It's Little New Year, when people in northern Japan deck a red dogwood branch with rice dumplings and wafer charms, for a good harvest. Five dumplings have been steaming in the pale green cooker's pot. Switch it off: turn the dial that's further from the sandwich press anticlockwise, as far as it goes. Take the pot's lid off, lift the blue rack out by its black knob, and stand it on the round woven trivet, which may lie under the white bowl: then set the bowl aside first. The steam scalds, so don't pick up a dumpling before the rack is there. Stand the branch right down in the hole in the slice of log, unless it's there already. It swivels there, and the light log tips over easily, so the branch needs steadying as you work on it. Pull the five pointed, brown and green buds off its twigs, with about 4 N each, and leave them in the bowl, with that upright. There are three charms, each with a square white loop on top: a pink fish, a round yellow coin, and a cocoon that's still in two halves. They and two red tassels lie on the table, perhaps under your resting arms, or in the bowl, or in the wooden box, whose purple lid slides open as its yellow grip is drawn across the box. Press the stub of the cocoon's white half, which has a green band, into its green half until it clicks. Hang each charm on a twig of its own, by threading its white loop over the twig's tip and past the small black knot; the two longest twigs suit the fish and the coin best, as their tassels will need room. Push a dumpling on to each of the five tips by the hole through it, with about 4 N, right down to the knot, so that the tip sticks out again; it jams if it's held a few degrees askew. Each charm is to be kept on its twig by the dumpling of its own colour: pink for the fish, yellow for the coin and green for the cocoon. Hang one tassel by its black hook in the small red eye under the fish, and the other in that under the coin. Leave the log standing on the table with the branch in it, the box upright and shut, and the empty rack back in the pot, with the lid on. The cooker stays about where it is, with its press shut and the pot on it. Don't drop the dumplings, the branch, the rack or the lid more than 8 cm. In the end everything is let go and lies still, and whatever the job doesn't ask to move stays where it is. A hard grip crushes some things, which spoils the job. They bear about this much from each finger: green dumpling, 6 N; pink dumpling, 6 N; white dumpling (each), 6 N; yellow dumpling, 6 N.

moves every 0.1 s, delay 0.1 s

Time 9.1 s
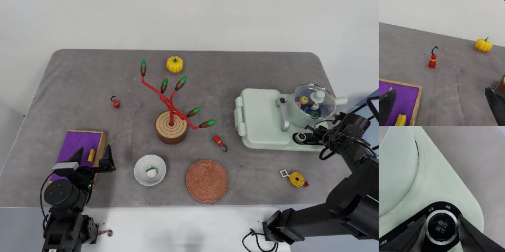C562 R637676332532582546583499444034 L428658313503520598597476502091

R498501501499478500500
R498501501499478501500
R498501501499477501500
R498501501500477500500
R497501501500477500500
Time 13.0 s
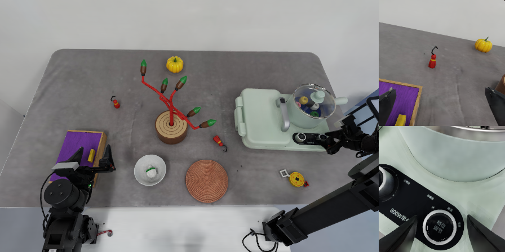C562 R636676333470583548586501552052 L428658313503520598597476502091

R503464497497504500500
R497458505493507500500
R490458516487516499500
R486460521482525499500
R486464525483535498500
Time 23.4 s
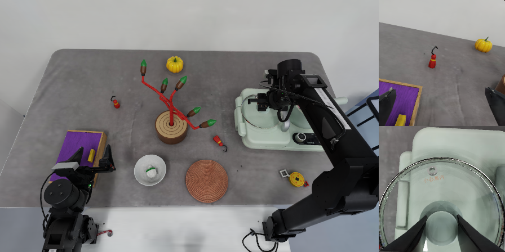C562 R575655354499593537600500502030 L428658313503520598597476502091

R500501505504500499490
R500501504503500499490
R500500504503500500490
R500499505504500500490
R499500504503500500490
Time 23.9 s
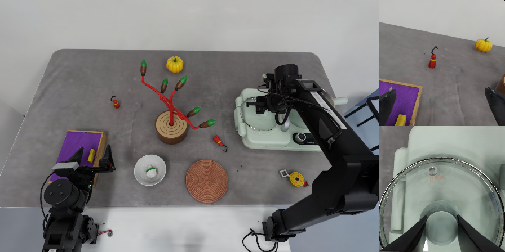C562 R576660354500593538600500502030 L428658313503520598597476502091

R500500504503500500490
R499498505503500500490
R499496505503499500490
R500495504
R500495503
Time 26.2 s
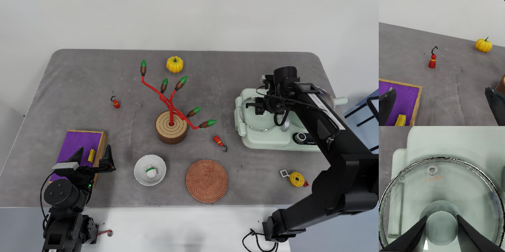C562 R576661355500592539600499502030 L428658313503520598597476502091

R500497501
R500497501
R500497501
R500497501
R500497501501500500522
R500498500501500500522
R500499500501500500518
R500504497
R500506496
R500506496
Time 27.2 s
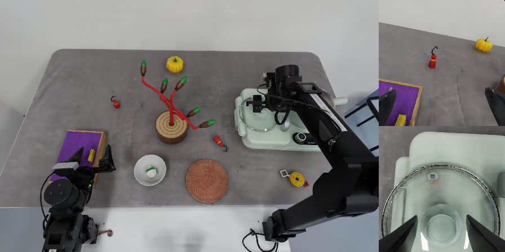C562 R576659357499590543600499502051 L428658313503520598597476502091

R500506496
R500492491
R501479487
R517473483497503500500
R532477481496507500500
R540491486495508500500
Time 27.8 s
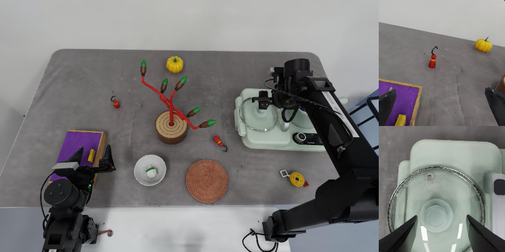C562 R580649354501590544600500499051 L428658313503520598597476502091

R538500492496507500500
R534506496496506501500
R533510500496509501500
R533512503497512501500
R530512503497512501500
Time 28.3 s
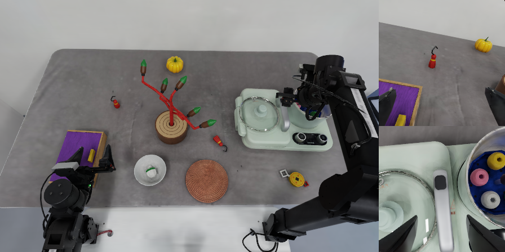C562 R598646353507590542599499485051 L428658313503520598597476502091

R532512505498512501500
R534513506498512501500
R533514505497511501500
R520511502497508501500
R516511502498505501500
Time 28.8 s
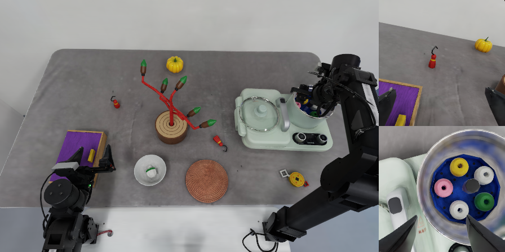C562 R614649356514590540595499468051 L428658313503520598597476502091

R515511502498504502500
R516512502497504502500
R511511501497503502500
R507511500497502502500
R506510499497502502500
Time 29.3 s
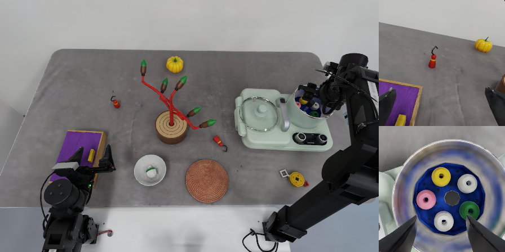C562 R621651359517590539593499462051 L428658313503520598597476502091

R505510499497502502500
R505510499497502502500
R505511499497502502500
R504511498497502502500
R501510498497501502500
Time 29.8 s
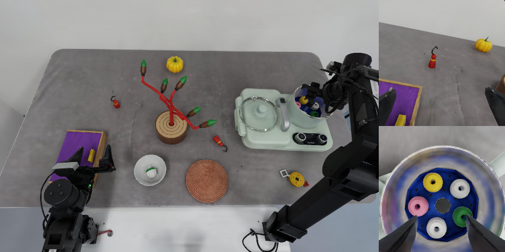C562 R625651360518590539592499460051 L428658313503520598597476502091

R499509498497501502500
R498509497497500502500
R498509496497500502500
R498509496497501502500
R498509496497501502500
R497509497497500502500
R497509497497500502500
R497509497497500502500
R497509496497501502500
R497509497497501502500
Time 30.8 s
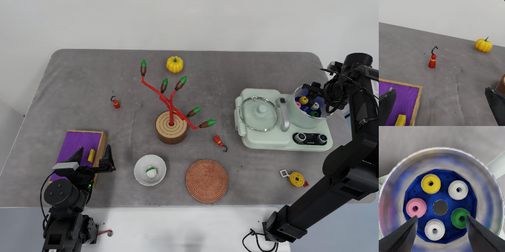C562 R626652360518590539591499460051 L428658313503520598597476502091

R498508497
R498507497
R498506498
R498506498
R498506498
R498506498
R498506498
R498506498
R498506498
R498506498
R498505498
R499503498
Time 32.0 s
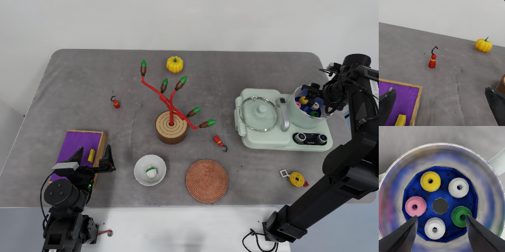C562 R626653359517591537591499459051 L428658313503520598597476502091

R499502499
hold
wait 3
R501508504500499500494
R502515507500499500494
R503516508
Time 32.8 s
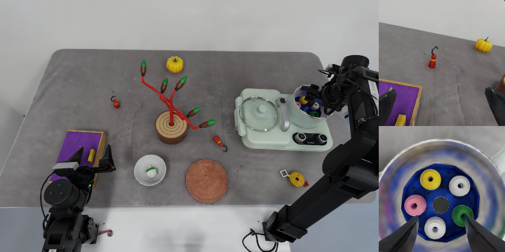C562 R625655359517592536591499459047 L428658313503520598597476502091

R502511507
R502508507
R502507506
R502507505
R501506505
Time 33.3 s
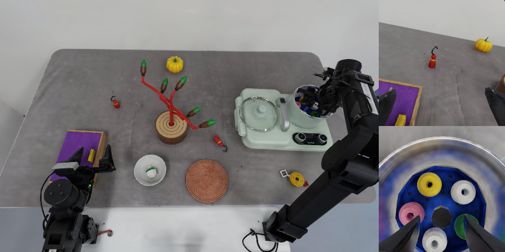C562 R626661362517592536591499459045 L428658313503520598597476502091

R501506505
R501507504
R501504503
R501501502
R501500502
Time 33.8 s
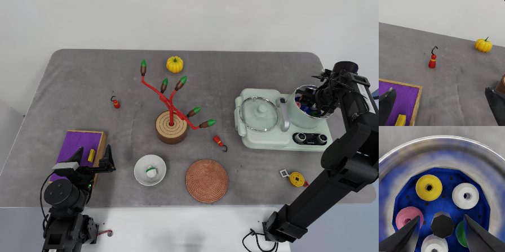C562 R627664363517592536591499459045 L428658313503520598597476502091

R501499502
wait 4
R500499501501500500460
R500500501501500500460
R500500500500500500470
R500500500500500500480
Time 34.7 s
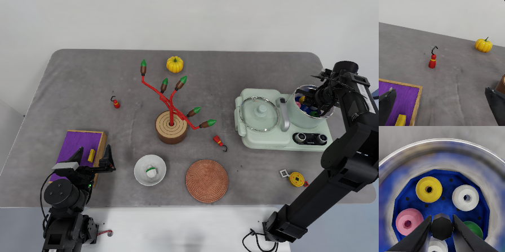C562 R627664363517592537591499459022 L428658313503520598597476502091

R500500500500500500480
R500500500500500500480
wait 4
R500481500
R500462500
R500448500
R501446500
R498451497
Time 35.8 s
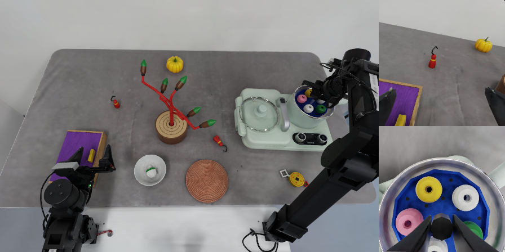C562 R627653364517591537591499459022 L428658313503520598597476502091

R495454494
R483471486499497500490
R472489479499494500490
R466495477500492500490
R479491488503494499490
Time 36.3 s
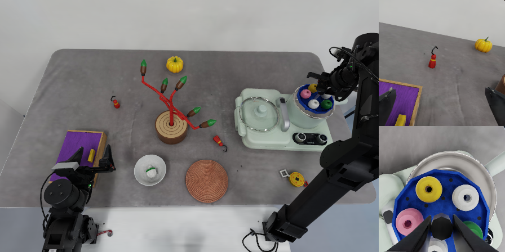C562 R620638358514593534593500463022 L428658313503520598597476502091

R480491490504493498490
R476495487504491498490
R469496482503489498490
R478493489504492498490
R478494489504492499490
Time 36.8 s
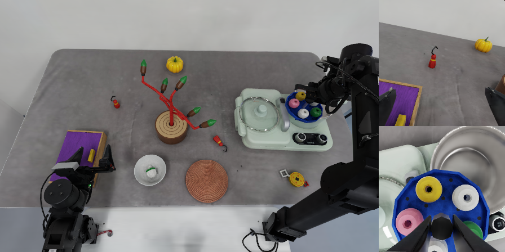C562 R608638350510593536597500474022 L428658313503520598597476502091

R474496486503490499490
R468495482503487499490
R476494488504490499490
R477495487504490499490
R474496485503489499490
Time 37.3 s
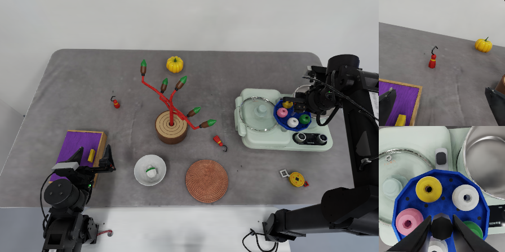C562 R596639342504593538599500489022 L428658313503520598597476502091

R468496482503487500490
R476496487503490500490
R476497487503489500490
R473498484503487499490
R468497481503485500490
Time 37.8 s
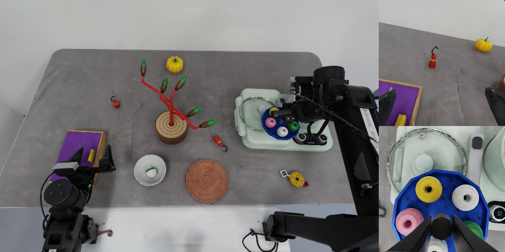C562 R583640334497592538600500508022 L428658313503520598597476502091

R480496489503490500490
R479498488503490500490
R474500485503487499490
R473500484503486500490
R473501484503485501490
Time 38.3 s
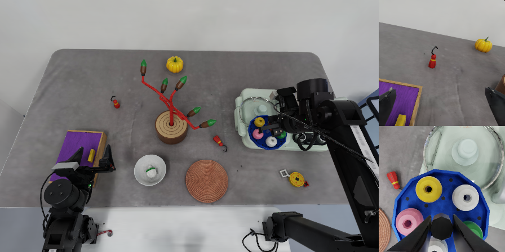C562 R570641326489592537596500528022 L428658313503520598597476502091

R471503482502483500490
R474501486503485501490
R474503486503488501490
R472505485503489501490
R469506483503490501490
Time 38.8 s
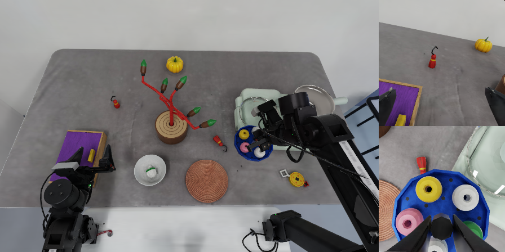C562 R558645317481592534587500549022 L428658313503520598597476502091

R479503489503494501490
R479505489503494501490
R475508487504493501490
R470510484503491502490
R479505491503494502490
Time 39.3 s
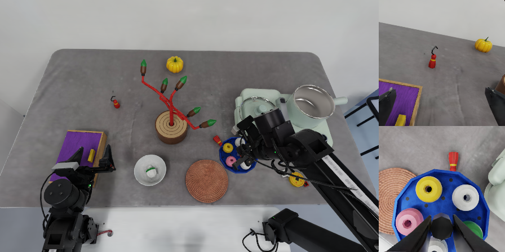C562 R545651309476592530578500562022 L428658313503520598597476502091

R479506491503495502490
R475510488504494502490
R472513485503492502490
R479507492503495502490
R482505495503497502490
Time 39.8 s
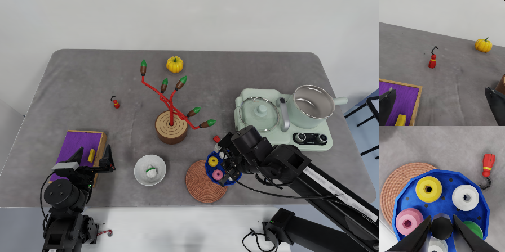C562 R535658302472592527570500571022 L428658313503520598597476502091

R483505496503498502490
R485506495503498502490
R487503497503498502490
R489501498503499502490
R490500499503499502490
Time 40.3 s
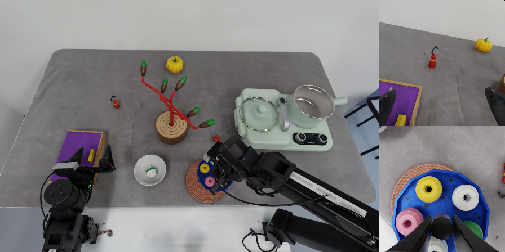C562 R528663297471592525565500576022 L428658313503520598597476502091

R492500500502500502490
R493499501
R493499500502500502490
R493500500503499502490
R494499501503500502490
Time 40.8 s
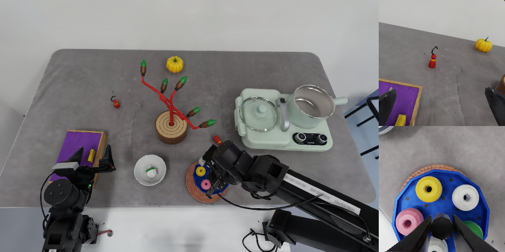C562 R525664296470592525564500577022 L428658313503520598597476502091

R496497503503500502490
R497495504502501502490
R498495503
R498495503
R498494503502501502490
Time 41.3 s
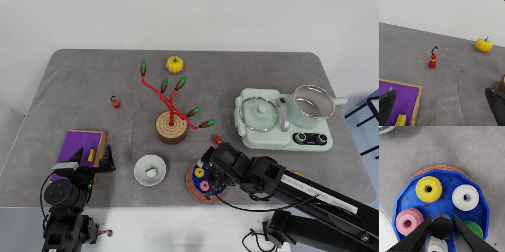C562 R524665295470592525563500578022 L428658313503520598597476502091

R498494503502501502490
R498494503502501502490
R498494503502500502490
R498494503502500502490
R499496503
R499496503
R499496503
R498496503
R498496502
R498496502
R499497502
R499497502
R499497502
R499497502
R499497502
R498498501
R499499501
hold
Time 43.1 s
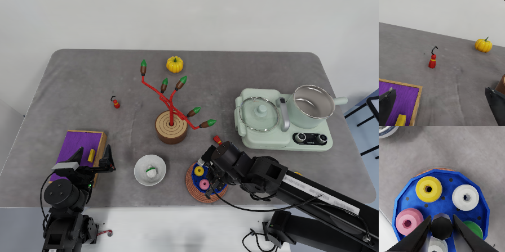C562 R524664296469591526563500577022 L428658313503520598597476502091

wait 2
R500508500
R500515500
R500518499
R499514500
R499511500
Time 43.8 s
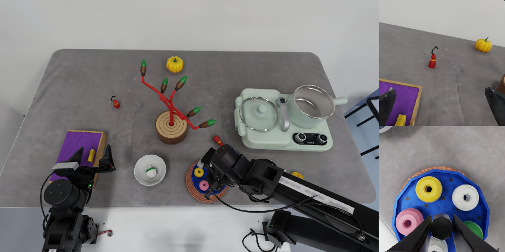C562 R524669296468591526563500577022 L428658313503520598597476502091

R499508500
R500508500
R500508500
R501509499
R501510499
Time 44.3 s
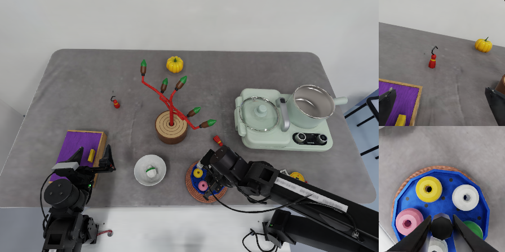C562 R524672296468591527564500577022 L428658313503520598597476502091

R500508500
R500505500
R500502500
R501502499
R501502499
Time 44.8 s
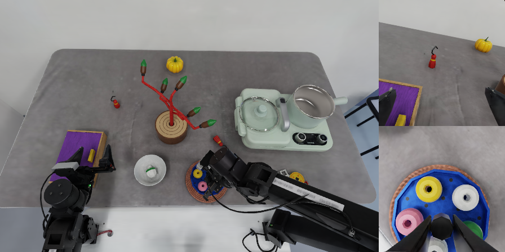C562 R523674296468591527564500577022 L428658313503520598597476502091

R501502499
R501502499
R501502499
R501502499
R501502499
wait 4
R500500500500500500522 L500498499499500500460
R500500500500500500522 L500497498498500500460
R503489497500500499517 L516504494488503494470
R508479494 L533507492480507487490
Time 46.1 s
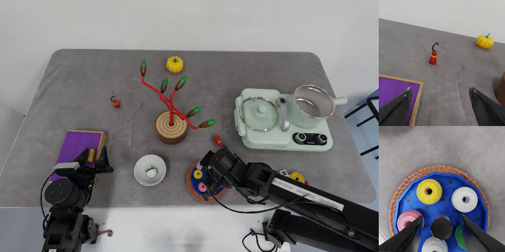C562 R523674296468591527563500577041 L429660312505525597597475502053

R516474495500502499500 L535505491474506485500
R523477497499505499500 L530503491472503485500
R532478504500511499500 L527501492471501488500
R537477509501515500500 L527501492470500490500
R540477511502519501500 L527501492469499493500
